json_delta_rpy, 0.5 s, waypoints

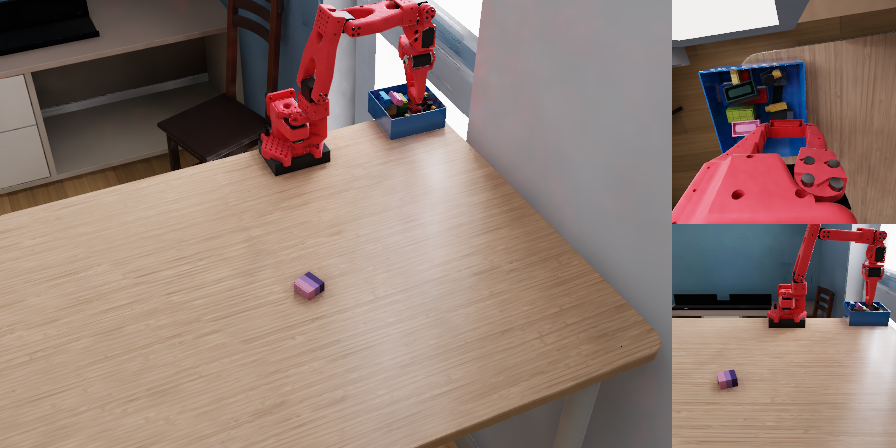R 226 13 77, 2 0 -100, -14 -99 0, 31. Camera -429 -1102 857, 32 70 -64, 91 -41 0

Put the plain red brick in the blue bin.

{"arm": {"position": {"x": 8.6, "y": 47.7, "z": -3.7}, "rotation": {"roll": 0.0, "pitch": 0.3, "yaw": 3.5}, "grip": 0.00}}
